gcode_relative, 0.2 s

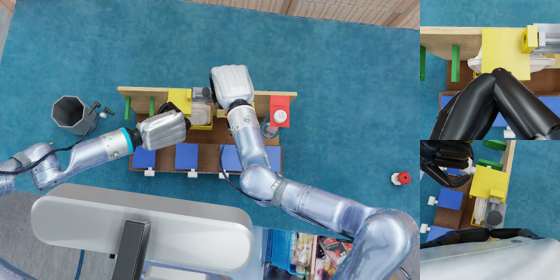R 482 -6 287, -6 51 -86, 94 31 12, 0, tips -11 97 102, -31 99 134, -35 76 91, -47 74 74, -60 69 60. L 417 89 257, 43 5 -90, 14 -99 0, 27, tips 7 96 115, 30 116 146, 31 83 91, 43 85 73, 56 79 58. Camera 228 -37 1107, 17 3 -98, 16 -99 0

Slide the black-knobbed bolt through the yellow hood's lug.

T1 G91 G1 X-0.2 Y0.4 Z-0.1
T2 G91 G1 X-0.3 Y-0.1 Z0.6 A0.0 B-0.2 C-0.4 S15.1
